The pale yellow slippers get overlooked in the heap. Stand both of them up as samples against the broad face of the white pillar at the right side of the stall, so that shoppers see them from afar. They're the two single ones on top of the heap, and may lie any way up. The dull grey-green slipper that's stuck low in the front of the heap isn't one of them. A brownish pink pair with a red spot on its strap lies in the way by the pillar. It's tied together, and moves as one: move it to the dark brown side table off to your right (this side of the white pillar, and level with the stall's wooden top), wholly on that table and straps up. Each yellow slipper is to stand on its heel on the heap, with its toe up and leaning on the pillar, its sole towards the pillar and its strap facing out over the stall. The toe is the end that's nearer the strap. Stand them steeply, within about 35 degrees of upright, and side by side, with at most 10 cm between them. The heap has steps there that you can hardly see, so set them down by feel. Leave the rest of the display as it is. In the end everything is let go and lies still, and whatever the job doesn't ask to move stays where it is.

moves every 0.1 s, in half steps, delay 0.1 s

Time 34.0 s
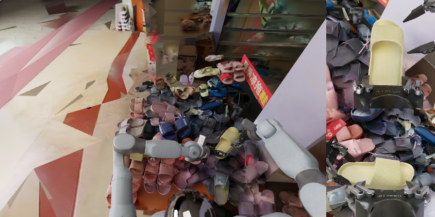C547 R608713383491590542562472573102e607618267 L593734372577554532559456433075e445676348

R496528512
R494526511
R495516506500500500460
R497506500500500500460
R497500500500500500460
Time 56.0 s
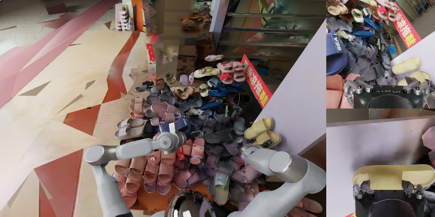C547 R672729388573542553452588497078e605626296 L554706390569546556569435468100e413690338

R511512498
R508510499
R508510499
R508510499
R508510499500502500490
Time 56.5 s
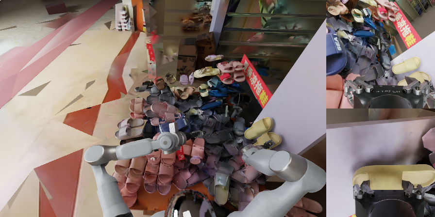C547 R675731388573542553452588497078e606627297 L554706390569546556569435468100e413690338

R506512499
R503512500
R500514500
R500512500
R498514499
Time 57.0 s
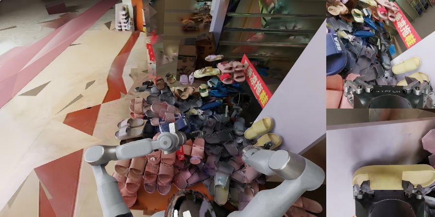C547 R676733388574542553452588497078e607628299 L554706390569546556569435468100e413690338

R498514499
R498514499
R498514499
R498516499
R500500500500500500490
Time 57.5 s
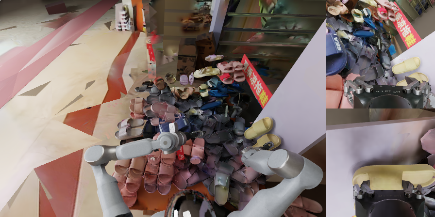C547 R676735388574541553453588498078e608630300 L554706390569546556569435468100e413690338

R500500500
hold
hold
R498502499500500500514
hold
hold
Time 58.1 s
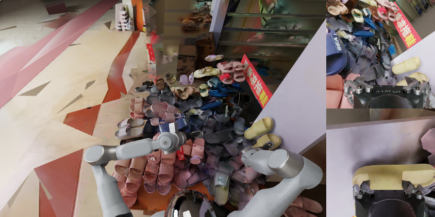C547 R676735388574541553453588498087e608630301 L554706390569546556569435468100e413690338

R500502500500500500494
R500502500500500500491
R498502499500500500493
hold
hold
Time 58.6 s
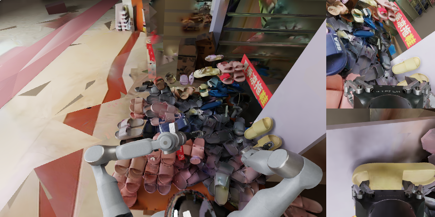C547 R676735388574541553453588498082e608630301 L554706390569546556569435468100e413690338

hold
hold
R500502500500500500506
R500502500500500500506
hold
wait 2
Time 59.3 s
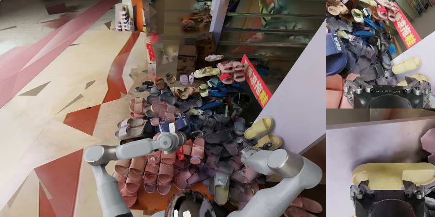C547 R676735388574541553453588498087e608630301 L554706390569546556569435468100e413690338

hold
hold
R500500500500500500515
R500500500500500500515
R500500500500500500511
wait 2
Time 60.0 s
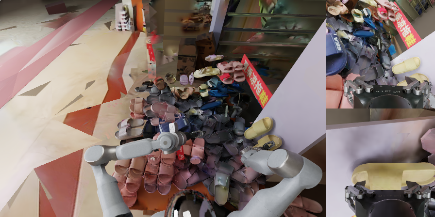C547 R676735388574541553453588498102e608630300 L554706390569546556569435468100e413690338

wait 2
R482490487
R465480474
R447468463
R439464457
R433462450
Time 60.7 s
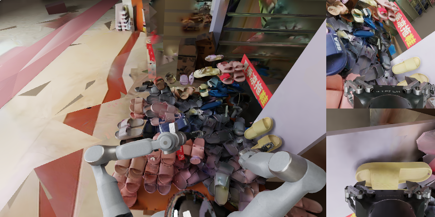C547 R667730381574541553453588498102e604624294 L554706390569546556569435468100e413690338

R432462444
R439468447
R446472452e493478440
R462480467e506488452
R473490480
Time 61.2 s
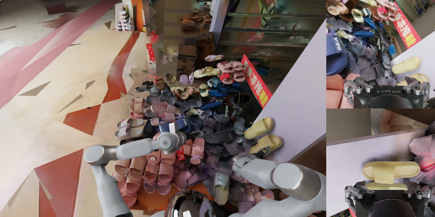C547 R654722370574540553454589498102e598617283 L554706390569546556569435468100e413690338

R488494489
R498496496
hold
hold
hold
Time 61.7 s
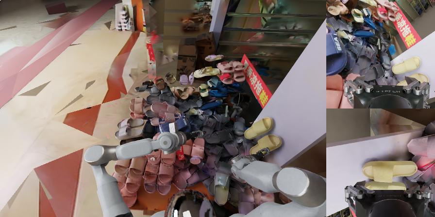C547 R651722368574541553453588498102e599616279 L554706390569546556569435468100e413690338

hold
hold
hold
hold
hold
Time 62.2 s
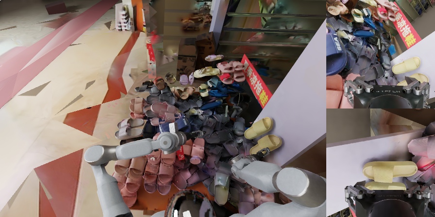C547 R651721368574541553453588498102e599616279 L554706390569546556569435468100e413690338

hold
hold
hold
hold
hold
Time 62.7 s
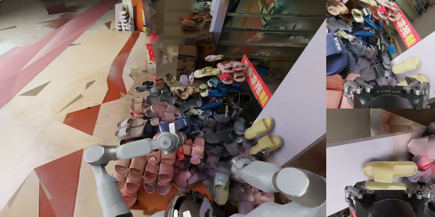C547 R651721368574541553453588498102e599616279 L554706390569546556569435468100e413690338

done
